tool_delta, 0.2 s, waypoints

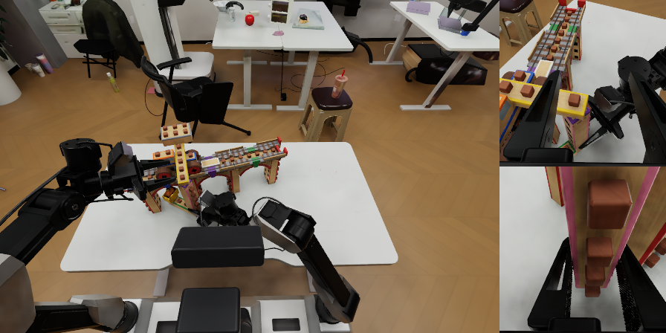R -192 719 392, -87 27 42, 44 0 90, 32. L -209 468 359, 86 22 45, 46 2 -89, 56. Camera 804, 1 78 63, 100 -1 0

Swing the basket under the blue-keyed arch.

R503493502486500504497 L500500500500500500501
